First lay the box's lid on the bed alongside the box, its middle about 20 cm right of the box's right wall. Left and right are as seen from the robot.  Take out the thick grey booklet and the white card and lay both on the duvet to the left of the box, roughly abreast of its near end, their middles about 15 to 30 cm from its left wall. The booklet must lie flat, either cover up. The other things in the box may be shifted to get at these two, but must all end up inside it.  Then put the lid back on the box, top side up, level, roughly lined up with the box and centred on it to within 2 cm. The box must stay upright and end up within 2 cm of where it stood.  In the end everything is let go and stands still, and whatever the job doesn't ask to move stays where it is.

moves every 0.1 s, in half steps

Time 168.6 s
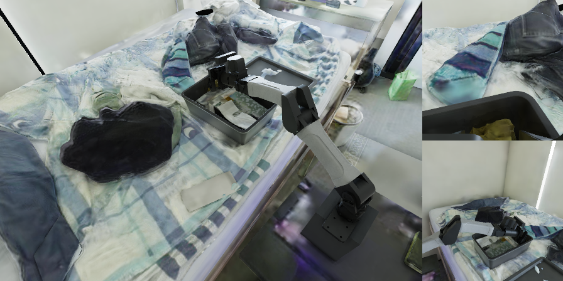C550 R496667481445529578583506556075

hold
R501504496
R501504496
R495504493
R490506490
R481504484498496498500
R474506478498494498500
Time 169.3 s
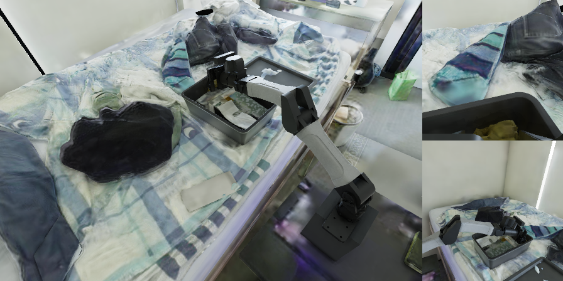C550 R495666480444529578582505557075

R468504475498494500500
R467502473500492500500
R475502481
R479502484
R483502484500496500500
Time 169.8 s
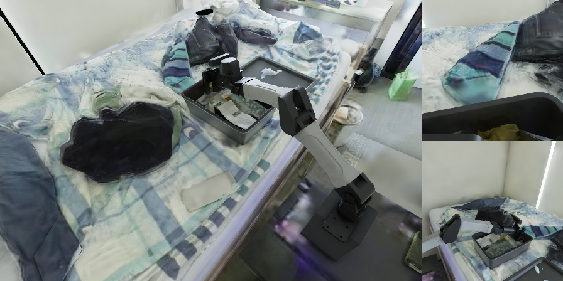C550 R489667476442529576580505560075

R484502487
R486502487
R484502487500496500500
R482502486
R482500486500494500500
